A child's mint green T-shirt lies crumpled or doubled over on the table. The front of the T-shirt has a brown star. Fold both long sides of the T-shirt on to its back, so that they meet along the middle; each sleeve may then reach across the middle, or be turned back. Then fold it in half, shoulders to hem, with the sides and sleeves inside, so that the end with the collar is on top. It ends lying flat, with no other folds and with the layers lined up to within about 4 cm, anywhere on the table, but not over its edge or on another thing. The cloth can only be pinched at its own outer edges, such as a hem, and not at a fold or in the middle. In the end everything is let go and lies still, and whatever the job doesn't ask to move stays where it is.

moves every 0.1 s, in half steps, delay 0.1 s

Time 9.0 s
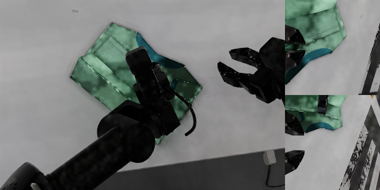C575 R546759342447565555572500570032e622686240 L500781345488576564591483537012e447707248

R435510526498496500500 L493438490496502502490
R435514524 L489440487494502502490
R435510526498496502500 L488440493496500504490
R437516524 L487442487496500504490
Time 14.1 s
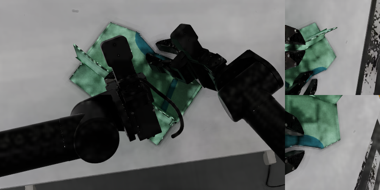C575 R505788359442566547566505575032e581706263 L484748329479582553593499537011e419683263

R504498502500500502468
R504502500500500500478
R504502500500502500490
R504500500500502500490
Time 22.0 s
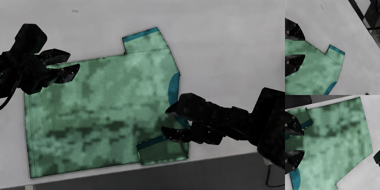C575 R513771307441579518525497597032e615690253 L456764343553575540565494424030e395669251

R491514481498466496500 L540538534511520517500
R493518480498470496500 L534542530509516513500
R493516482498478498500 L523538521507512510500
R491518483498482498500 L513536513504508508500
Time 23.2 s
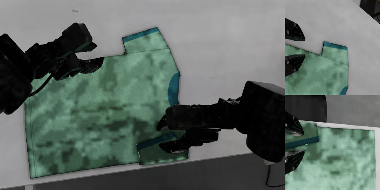C575 R510779299443582494489500599032e610690260 L468780354549579538548512413030e414677263

R496504494 L504510502500500500500
R498502496 L504504500
hold
hold
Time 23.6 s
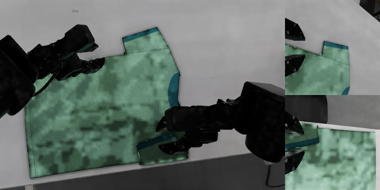C575 R510780298443582493488500599032e610690260 L469781354549579538547513413030e415680263

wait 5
R494514502 L498516500
R490526505 L498526500
R492522502 L500522498
R494518502 L500518498
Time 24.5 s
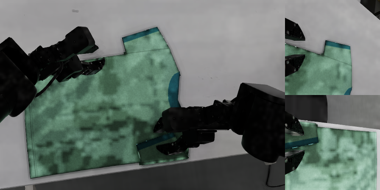C575 R508783298443582493487500599032e608692260 L468784354549579538547513413030e417681263

R492516504 L500516500
R494516502 L500516498
R494514504 L500514500
R496510504 L500510500
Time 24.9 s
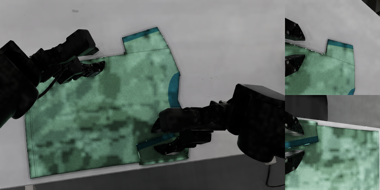C575 R507786298443582493487500599032e606694261 L468787354549579538547513413030e420683263

R498504502500498500468 L502504500500502500469
R500500502500498500468 L500500500500502500469
R500498502500500500478 L500500500500500500478
R500500502500500500489 L500500500500500500486
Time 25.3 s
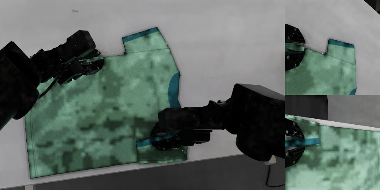C575 R506787299443582492486500599012e605694261 L468788354549579538547513413015e421684263

R500500500500500500489 L500500502500500500486
R500498500500500500489 L502500500500500500486
R500490500 L502492500
R500484500 L502484500
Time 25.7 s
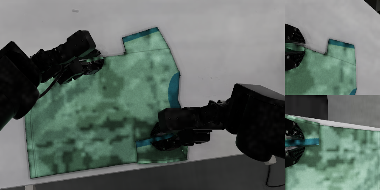C575 R506787299443582492486500599012e605694261 L469788354549579538547513413015e421684263

R500488502 L498486502
R500494504 L498492502
hold
hold
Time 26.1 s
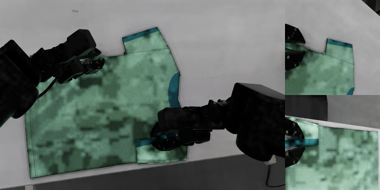C575 R506785299443582492486500599012e606693261 L469786353549579537547513412015e419683263

hold
hold
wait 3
L501472490510500501490
L503444482518500503490
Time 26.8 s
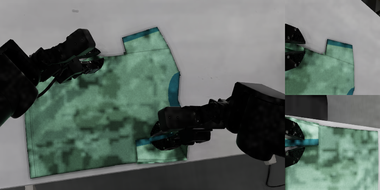C575 R506785299443582492486500599012e606693261 L468785354548578539547514413015e417682263

L508438475518502501490
L520440465518504499490
L517442455518504501490
L515448455516502501490
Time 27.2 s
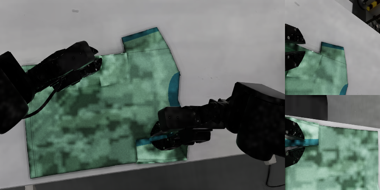C575 R506785299443582492486500599012e606693261 L468774349546573550547527416015e403676256

L519460447518502501490
L518470435520502503490
L516482433516502503490
R502470494 L518502433516504501490e477518453
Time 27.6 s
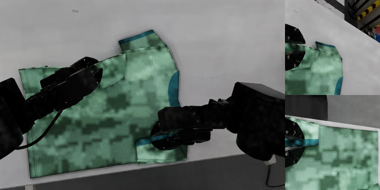C575 R506785299443582492486500599012e606693261 L470766339545566560547540421015e394673248

R501442488 L516520433518502501490e485532453
R497434488 L514532431514500501490
R498432494 L514540441516502501490
R498428500 L511552447516502501490
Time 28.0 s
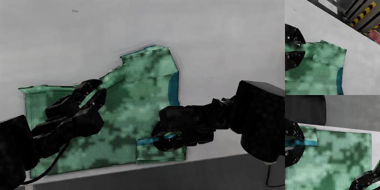C575 R507775297443582492487501599012e610690261 L472768327544558568545552427015e392677241

R496430504 L507562449512500503490
R495434516 L506536472506500502490
R494436528 L503514490
R494440536
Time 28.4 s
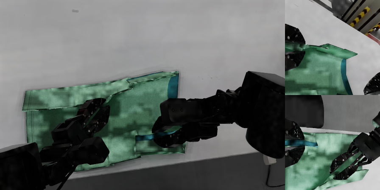C575 R507762298443582491486501599012e612685263 L473776320544553572544557431015e393683238

R491460551 L502498502500500500518
R490476565e474506526 L502496502500500500518
R490484565e471510524 L502494502500500500515
R490504563 L498470494500500500506
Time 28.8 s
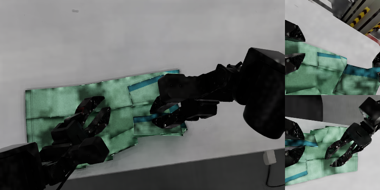C575 R505754308443582491486501599012e609684268 L473776320544553573544558431027e393682237

R488522567 L491448487
R492530561 L493444486
R493540553 L497444484
R495550550 L495440484
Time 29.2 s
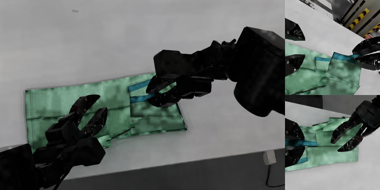C575 R503758320443582492486500599012e602687272 L471767318543553573544558431030e389677235

R497552544 L495444486e476476469
R496556540 L500468492e487490479
R496562536 L502490496
R498562530
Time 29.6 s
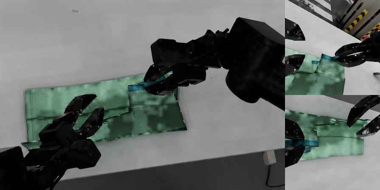C575 R502768329442581492486499599012e595690275 L470759316544553573544558431030e385673231

R497564524
R497570522
R499568518
R503540510
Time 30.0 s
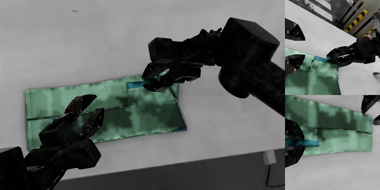C575 R501780335442581492486500599012e586693277 L470759316544553573544558431030e385673231

R502514504
R500500500500500498521
R498498500500500500521
R504468500500500500518
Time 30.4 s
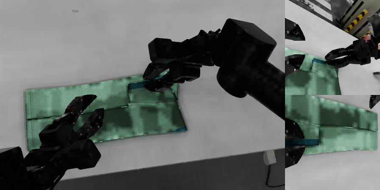C575 R501783336443582492487500599019e584693278 L470759315544553573544558431030e385673230

R510446499500500500507
R510438503
R504462502
R504472502
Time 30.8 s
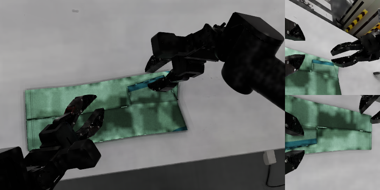C575 R503774336443582492487500599031e589691278 L470759315544553573544558431030e385673230

R506472500
R506468502e512498495
R504474502e510500493
R504482500
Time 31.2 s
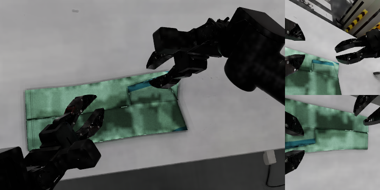C575 R504769336443582492486500599031e591690278 L470759315544553573544558431030e385673230

R506486500
R504484500
R504484500
R504484502
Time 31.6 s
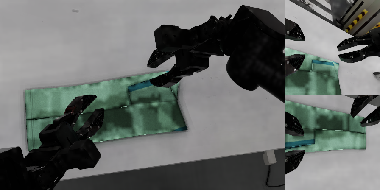C575 R504766336443582492486500599031e592689277 L470759315544553573544558431030e385673230

R504490500
R502494500
hold
hold
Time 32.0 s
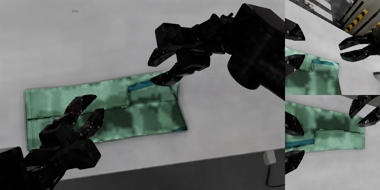C575 R505764336443582492486500599031e594688277 L470759315544553573544558431030e385674231

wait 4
R520478495500504500500 L520502507496490492500
R541458489500508500500 L539504514491478487500
R536464494502506500500 L541500511493484488500
R533464490502506500500 L539500514493484488500
R541456485500508500500 L541502517491478487500
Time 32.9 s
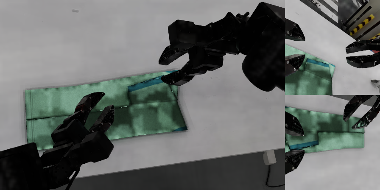C575 R511757334443582494491500600031e601685275 L476760317539554575556550434030e389678234

R536464494502506500500 L539500514495484488500
R534464492502506500500 L533502514495482488500
R543460485500508500500 L537506516491476487500
R538468494500506500500 L537502514493484488500
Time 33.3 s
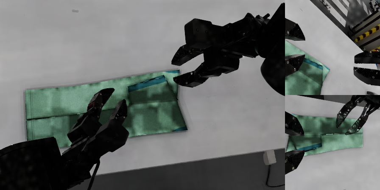C575 R519749332443582497496500600031e609681271 L484760320532555577570541441030e395684238

R537470490500506500500 L535502516493482488500
R549464483500508500500 L537506518491476487500
R542472491502506500500 L539502512493484488500e538536504
R543480489502508500500 L531504514493482488500e540536502
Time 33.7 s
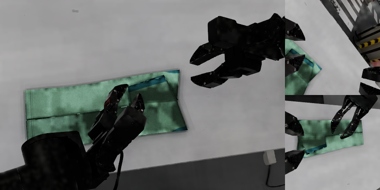C575 R528742330443582500501500600031e617675266 L492760323527557578580531449030e403691241

R555482483500510500500 L537506518489476487500
R549488489500508498500 L535502514493482488500
R547500489502506500500 L533504516493482488500
R557510482500508500500 L539510516489476487500
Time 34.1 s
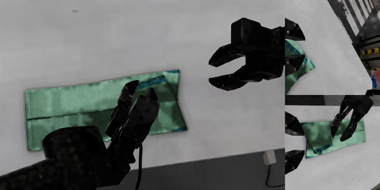C575 R537739327443582504507500600031e624669260 L498761325521559578589522459030e411697242

R553512487500508498500 L537502514493482488500
R547518487500508500500 L533508514493482488500
R555526483500508500500e522472467 L537518518491476487500
R549526487498506498500 L537512512493482488500
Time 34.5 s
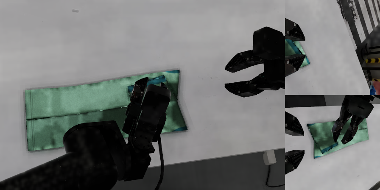C575 R548741325443582507512500599031e629662254 L506763328515562577595511472030e421702244

R543526487498506498500 L533528512491482491500
R545530489500508500500 L537542518491480489500
R549532487500508498500 L541542513491482489500
R539528486 L525542508494488494500
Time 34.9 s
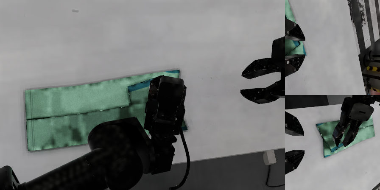C575 R557746322443582510517500599031e632658249 L514768331511565575599502484030e433707244

R529522490500504500500 L518536507496492496500
R524520493 L514532505498494498500
R522518493 L510526505498494498500
R516514493498504498500 L510522503
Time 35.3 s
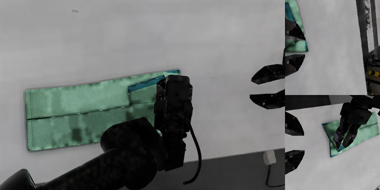C575 R562750321443582511519499598031e633654248 L518774332509566574599498490030e441709243

R514512495 L508516502498496498500
R512510495 L508514502
R512510495 L508514503
R512510495 L506514504500498498500
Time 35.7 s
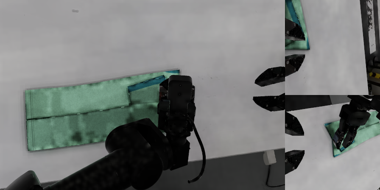C575 R564751320444582512520500598031e633654248 L520778333508567574600497492030e444709243

R512510495 L506514502
R508506498 L504510500
R506504500 L504502500
hold
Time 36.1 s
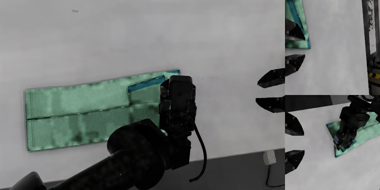C575 R566752320444582512520500598031e634653247 L520780333508567574600496493030e446709243

hold
hold
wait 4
L500514502
L498528502
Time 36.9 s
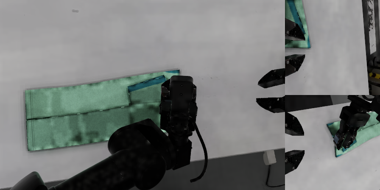C575 R566753320444582512521500598031e634653247 L521780334508567574600496493030e447710243

L498524500
L498522498
L502520502
L500524500
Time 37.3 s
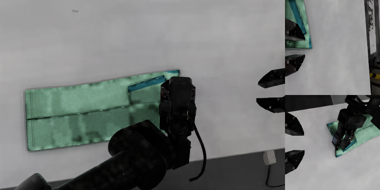C575 R566753320444582512521500598031e634653247 L521784334508567574600496493030e449710243

L498516498
L498508498498498500469
L500506496498500500469e498496508
L500506494498500500478e497496508
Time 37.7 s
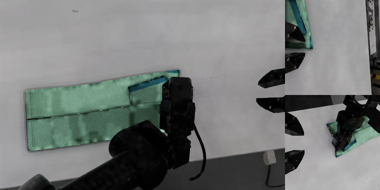C575 R566753320444582512521500598031e634653247 L521786335508567574600496493017e450710243

L498506496498502502489
L496506496498500502489
L496506496498500500489
L496492496
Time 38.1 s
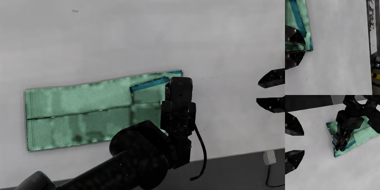C575 R566753320444582512521500598031e634653247 L521786335508567574600496493011e450709244

L496476498
L500478502
L506484506
L506490504
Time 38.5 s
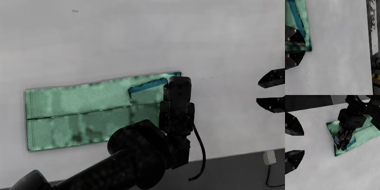C575 R566753320444582512521500598031e634653247 L520784334507568573600497493011e448709244

L504492504
L504492504
L504492504
L504494504
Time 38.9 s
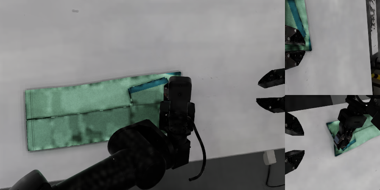C575 R566753320444582512521500598031e634653247 L520784334508568573600496493011e448709244

L502496502
hold
hold
hold
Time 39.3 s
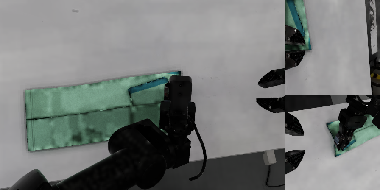C575 R566753320444582512521500598031e634653247 L520783334508568573600496493011e448709244

hold
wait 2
L492468498516494499490
L484438495530488498490
L477424483526488498490
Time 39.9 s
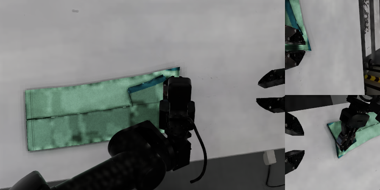C575 R566753320444582512521500598031e634653247 L519778335505561579600497496011e446709243

L469416484522490497490
L461406492516494497490
L455410489506496498490
L445408493504496494490
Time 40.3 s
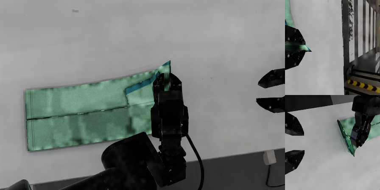C575 R566753320444582512521500598031e634653247 L511762332500550586600496503011e436710239

L437410494505498492490
L427426490505500488490e418484467
L421432491503500484490e415482455
L423452489501498484490
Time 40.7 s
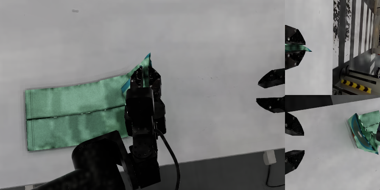C575 R566753320444582512521500598031e634653247 L497745330502548588599489504011e420706236

L431462490503498484490
L437474490503500486490
L435482490503498488490
L431486490503496486490
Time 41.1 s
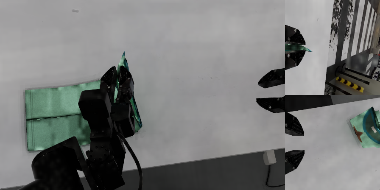C575 R566753320444582512521500598031e634653247 L483738328506546588597478504011e406701227

L433490488501498486490
L431496488501496486490
L429498490503496486490
L431504488503496486490
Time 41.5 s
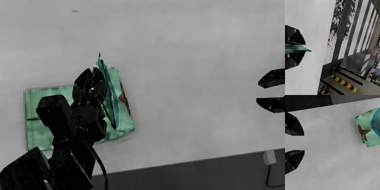C575 R566753320444582512521500598031e634653247 L470737326510544589594467506011e396695219

L429512490503496484490e469472450
L431520488501496480490
L427524488499494482490
L429530490501496482490
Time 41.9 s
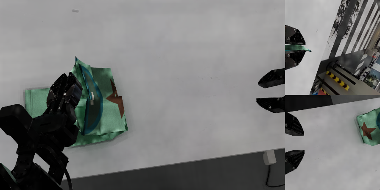C575 R566753320444582512521500598031e634653247 L456739324513541590589455507011e389688210

L433536490503498482490
L433542490501496484490
L437544490501496484490
L437548492501496482490
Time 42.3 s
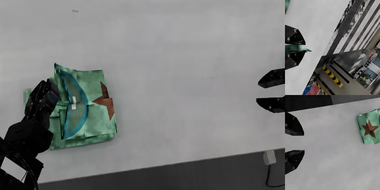C575 R566753320444582512521500598031e634653247 L444745323518537591581442508011e386684205

L439550490499496484490
L443552491499496486490
L445558493501498486490
L449558493501498488490
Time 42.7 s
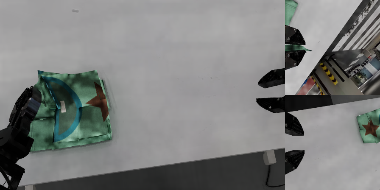C575 R566753320444582512521500598031e634653247 L434754321521534592572431509011e386684202

L453562493497496488490
L457564493497496486490e522528493
L459562492497496488490e524530493
L457566493495494488490
